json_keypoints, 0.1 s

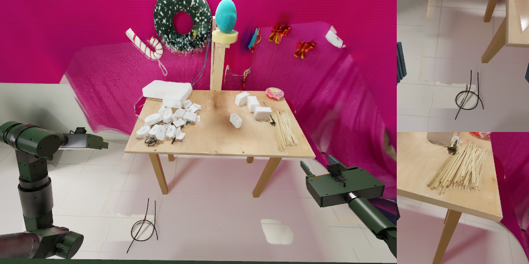R 480 -402 114, 95 -1 -32, 9 -96 28, 86. L 554 406 108, 56 0 -83, 1 -100 0, 86. Base. Head 0 46. Camera 142 2 608, 70 1 -72, 1 -100 0
{"right": {"points": [366.8, -400.6, 152.8, 475.7, -351.0, 99.0, 485.0, -452.2, 128.9]}, "left": {"points": [486.2, 405.0, 207.0, 554.2, 352.6, 107.8, 553.5, 458.5, 107.9]}, "base": [0.0, 0.0, 0.000], "head": [0.000, 0.799]}

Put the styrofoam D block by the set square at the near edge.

{"right": {"points": [366.8, -400.5, 152.7, 475.8, -351.0, 98.8, 485.0, -452.3, 128.8]}, "left": {"points": [486.2, 405.2, 206.9, 554.2, 352.6, 107.8, 553.6, 458.5, 107.8]}, "base": [10.1, -1.0, 0.000]}
